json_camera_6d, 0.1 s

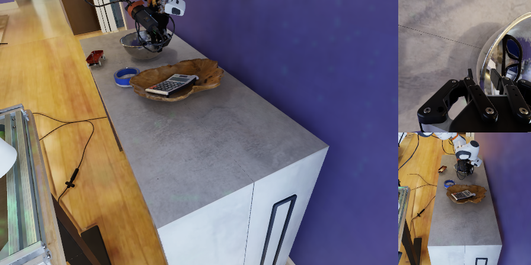R -172 -348 1017, -20 55 81, -66 -69 31, 39. Camera 432, -6 -77 -64
{"arm": {"position": [-0.172, -0.348, 1.017], "rotation": [-0.728, 0.467, -0.502, -0.656, -0.689, 0.309], "gripper": 0.039}}

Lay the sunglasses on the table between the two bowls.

{"arm": {"position": [-0.171, -0.354, 1.007], "rotation": [-0.728, 0.467, -0.502, -0.660, -0.674, 0.330], "gripper": 0.038}}
